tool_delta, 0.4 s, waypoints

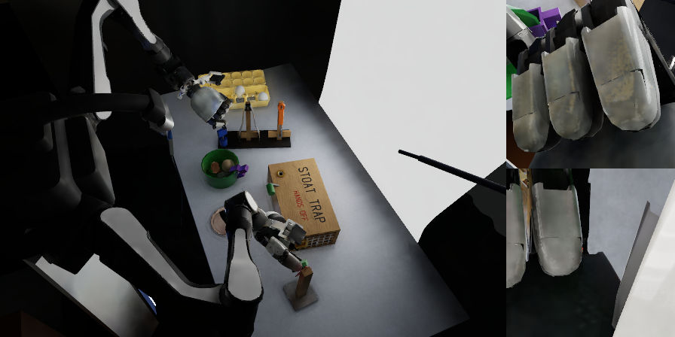R 112 907 380, 40 41 -82, -22 -82 -52, 56, tips 32 113 71, 34 32 78, 22 72 5, 35 72 -11, 51 70 -24. L -108 884 871, 0 100 0, 60 0 -80, 28, tips 37 -99 72, 37 -44 73, 19 -71 12, 34 -70 -2, 41 -78 -26. Camera 1023, 0 80 60, 100 0 0

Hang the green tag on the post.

R501499498501500500519t499505500i499495501r500500500 L500500500500500500506t500501500i500499500
